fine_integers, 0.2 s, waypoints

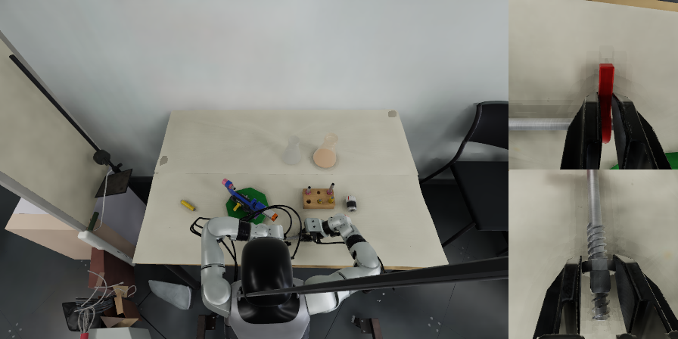R 242 -148 18, -6 76 -64, 100 6 -2, 23. L 204 -36 23, 6 2 -100, -5 100 2, 9. Camera -96 17 1053, 53 1 -85, -3 -100 -3
24214,-14771,1781,-16463,-17347,-7509,2292,20417,-3552,2296,-827,30847,295,910

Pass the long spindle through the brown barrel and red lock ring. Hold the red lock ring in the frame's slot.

24739,-15777,2384,-16444,-17308,-7791,0,20813,-2754,2898,-888,30641,377,0
